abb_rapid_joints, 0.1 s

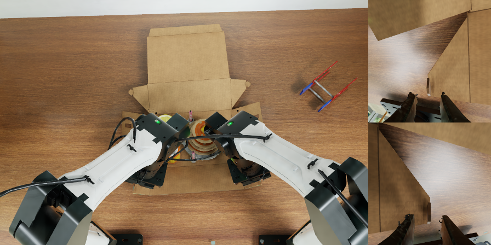R joints 38 96 60 -74 11 26, 176 -152 69, -15 -37 -92, 27 -91 32, 24. L joints -38 93 59 -77 -10 -29, 165 159 82, -16 35 -92, -22 -92 -32, 24. Camera 17 12 867, 36 3 -93, 0 -100 -3
T_ROB_R: MoveAbsJ [38.1,95.8,59.5,-73.8,11.2,26.3], vmax, fine, tool0;
T_ROB_R: g_MoveTo 23.8;
T_ROB_L: MoveAbsJ [-38.5,92.6,59.3,-77.4,-10.4,-28.5], vmax, fine, tool0;
T_ROB_L: g_MoveTo 23.8;

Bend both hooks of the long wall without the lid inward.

T_ROB_R: MoveAbsJ [40.1,95.8,64.4,-78.6,7.1,30.5], vmax, fine, tool0;
T_ROB_R: g_MoveTo 26.4;
T_ROB_L: MoveAbsJ [-33.3,87.6,59.0,-78.4,-4.1,-29.6], vmax, fine, tool0;
T_ROB_L: g_MoveTo 48.4;
